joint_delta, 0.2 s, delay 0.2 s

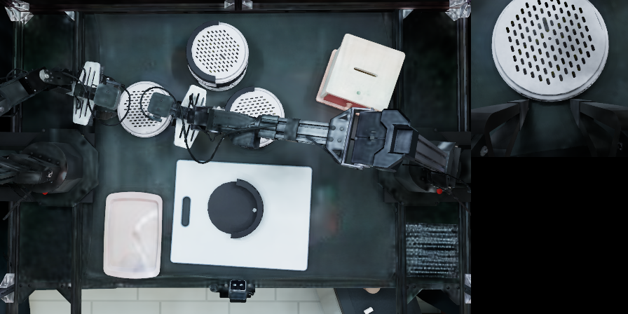R joints -11 44 -18 -9 28 13, 139 164 12, 17 56 -81, -96 29 0, 6. L joints 71 -10 61 -35 40 110, 174 326 16, -7 -39 -92, -98 22 -2, 50. Camera 2 -5 867, 3 1 -100, 0 -100 -1

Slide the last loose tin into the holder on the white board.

R501510477501522497498 L467503497491492476501
